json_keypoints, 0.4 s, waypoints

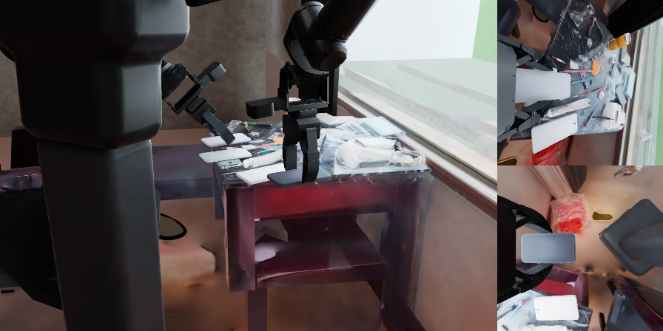R 307 -271 69, 0 0 -100, 64 77 0, 71. L 499 29 65, 52 -39 -76, -59 -80 0, 70. Camera -676 -669 484, 83 44 -34, 47 -88 0
{"right": {"points": [306.8, -271.5, 189.3, 277.7, -306.5, 69.3, 335.5, -236.4, 69.3]}, "left": {"points": [436.8, 75.8, 156.3, 472.3, -6.8, 64.9, 525.8, 65.6, 64.7]}}

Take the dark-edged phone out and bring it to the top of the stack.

{"right": {"points": [306.9, -271.3, 190.1, 282.2, -301.4, 70.0, 332.2, -240.8, 70.3]}, "left": {"points": [398.8, -45.8, 155.6, 440.0, -121.8, 64.0, 483.9, -58.8, 63.6]}}
